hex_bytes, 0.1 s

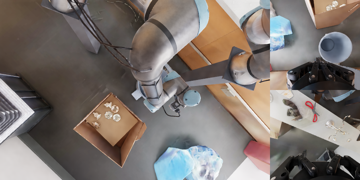R 760 299 446, 14 88 46, -94 -3 34, 88. L 385 1031 -35, 13 99 -3, -59 10 80, 0. Camera 1525, 11 99 2, 99 -11 0

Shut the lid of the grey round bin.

8008008008008008000006D286B7C68407D5809FFF
